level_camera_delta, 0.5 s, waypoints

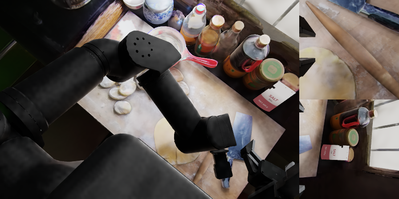R 331 633 -9, 42 57 71, 86 -1 -50, 107. L 203 840 34, 7 100 1, -98 7 -20, 37. Camera 898, 0 98 20, 100 0 0

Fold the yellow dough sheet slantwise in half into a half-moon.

L497525496500500500499
